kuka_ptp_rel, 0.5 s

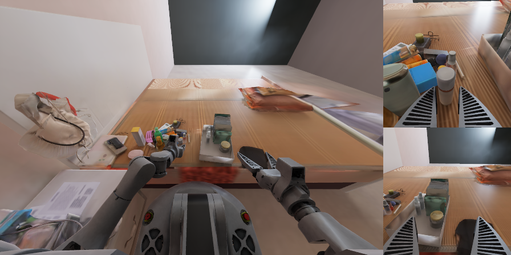R joints -128 3 8 -164 5 -18 6, 336 -257 216, 93 0 -37, 1 -100 1, 119. L joints 62 23 18 -131 -41 55 34, 523 105 53, 77 -15 -62, -18 -98 1, 45. Base. Camera 46 27 643, 75 0 -66, 0 -100 0

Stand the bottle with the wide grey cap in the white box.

R: GRIP(118.8)
L: PTP_REL {A1 -1.29, A2 -0.04, A3 0.99, A4 2.18, A5 0.93, A6 -1.34, A7 -0.66}
L: GRIP(32.9)
